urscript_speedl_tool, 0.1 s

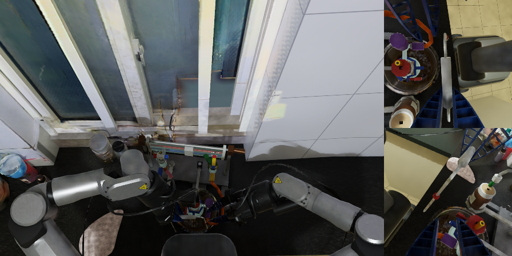R 49 1097 218, -83 52 -20, -37 -25 89, 25. L -58 1043 202, 40 88 -26, -9 -25 -96, 12. Camera 1316, -1 89 45, 100 2 0

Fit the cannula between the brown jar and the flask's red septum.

speedl(in_tool([0.000, 0.000, 0.000, 0.00, 0.00, 0.00]), a=5) # right
rq_move(191) # right
speedl(in_tool([0.000, 0.000, 0.000, 0.00, 0.00, 0.00]), a=5) # left
rq_move(255) # left
